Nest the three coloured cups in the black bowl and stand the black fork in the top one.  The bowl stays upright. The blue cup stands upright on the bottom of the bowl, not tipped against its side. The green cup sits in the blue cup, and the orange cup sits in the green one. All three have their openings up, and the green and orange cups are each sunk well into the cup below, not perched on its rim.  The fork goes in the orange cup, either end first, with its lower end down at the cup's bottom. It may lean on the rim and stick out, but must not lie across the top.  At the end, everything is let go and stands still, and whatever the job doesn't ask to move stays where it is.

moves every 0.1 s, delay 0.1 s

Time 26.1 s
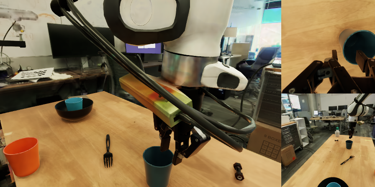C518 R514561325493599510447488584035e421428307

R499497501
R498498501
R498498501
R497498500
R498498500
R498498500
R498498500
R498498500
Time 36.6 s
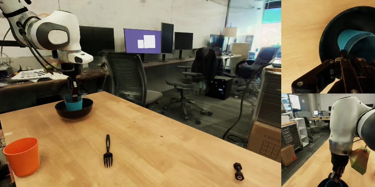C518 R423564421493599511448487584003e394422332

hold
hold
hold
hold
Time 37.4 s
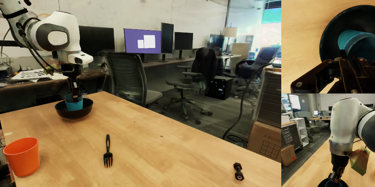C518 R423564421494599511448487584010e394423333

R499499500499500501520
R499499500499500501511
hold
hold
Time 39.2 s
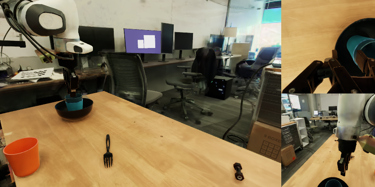C518 R426552406491599508437488577035e387415320

R495499387502458499500
R496505388502456499500
R496510392502458499500
R497513395503461499500
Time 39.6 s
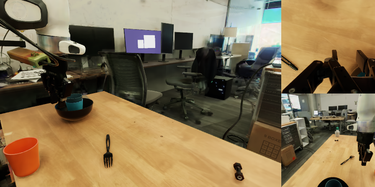C518 R427553375488599504412487546035e379410305

R497514407503470499500
R498515417503478498500
R500513439502487497500
R501512457503492495500
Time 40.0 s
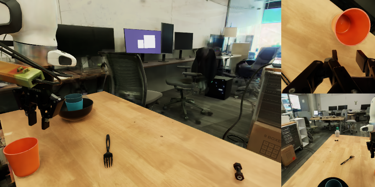C518 R426558349483599500403484520035e374409296

R502507476502495495500
R503504486502496495500
R504501492502497495500
R506500494502497495500
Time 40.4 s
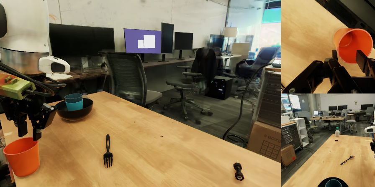C518 R425560342484599500403484517035e373409294

R506500494502497495500
R505500494502497496500
R503500494502498497500
R502499495502499498500
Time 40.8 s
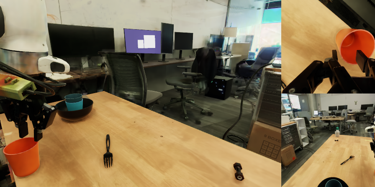C518 R426561341486599501402486515035e373409294

R501499497
hold
hold
hold
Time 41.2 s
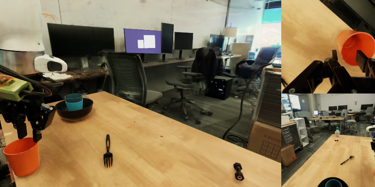C518 R427560340488599502402487514035e371409292

hold
hold
R500510502
R500518502
R499526503
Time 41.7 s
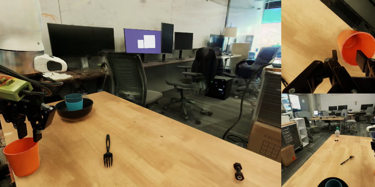C518 R427560340488599503402488514035e372409293

R498531503
R497529504
R497525505
R498518505
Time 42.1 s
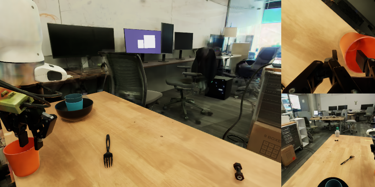C518 R427567339489599503402488513035e377409297

R500512506
R501507507
R502505508
R501504508
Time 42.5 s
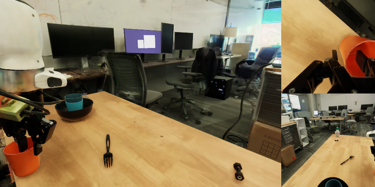C518 R426569339488599502402488513035e381410300

R501504508
R501504506
R501504504
R501503502
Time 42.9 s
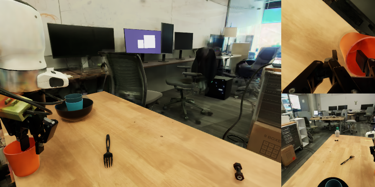C518 R426570341488599502402487514035e382410301

hold
hold
hold
R499498499
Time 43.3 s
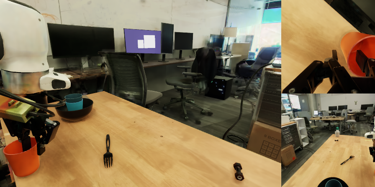C518 R427571341487599502402487514035e383410303

R499498499
R499498499
R499498499
R499498499
R499498499
R499498499500500499466
R499498499500500499466
R499498499500500499469
